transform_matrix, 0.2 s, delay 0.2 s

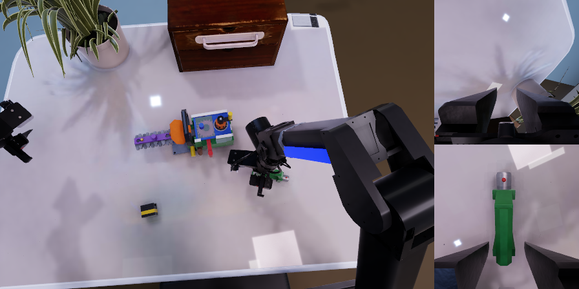R 325 -179 54, -2 0 -100, -92 39 2, 48. L 521 450 181, 59 -8 -80, 70 53 47, 30. Camera 206 -40 759, 30 -3 -95, -16 -99 -2
right matrix: -0.392 -0.920 -0.019 0.325 -0.920 0.392 0.004 -0.179 0.004 0.019 -1.000 0.054; gripper: 0.048
left matrix: -0.388 0.705 0.594 0.521 0.843 0.532 -0.080 0.450 -0.372 0.470 -0.800 0.181; gripper: 0.030

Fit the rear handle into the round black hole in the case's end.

right matrix: -0.393 -0.920 -0.005 0.328 -0.920 0.393 0.007 -0.178 -0.004 0.007 -1.000 0.042
left matrix: -0.388 0.704 0.595 0.521 0.843 0.532 -0.080 0.451 -0.373 0.470 -0.800 0.181
